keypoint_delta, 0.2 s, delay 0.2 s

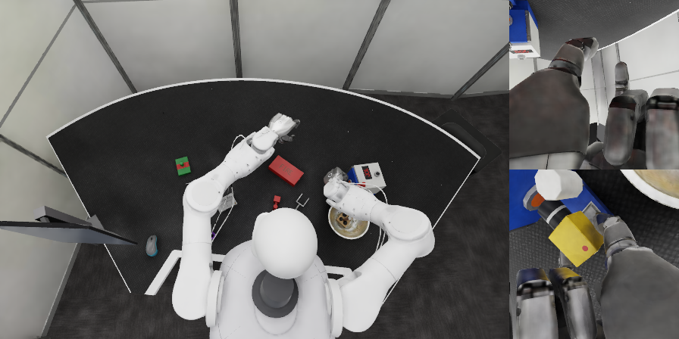R 405 1218 447, 62 78 8, 13 1 -99, 47, tips -57 -68 198, -53 -125 198, -28 -79 95, -8 -80 88, 11 -86 81. L 173 1021 625, 43 84 33, 30 -48 83, 30, tips -49 79 191, -49 119 191, -26 85 90, -5 87 85, 13 92 75. Camera 1293, 0 92 40, 100 0 0

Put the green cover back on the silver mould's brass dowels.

R489487499500499504501499495t500499500i500500500m500500500 L500500500501498504499502496t500501500i500499500l500500500
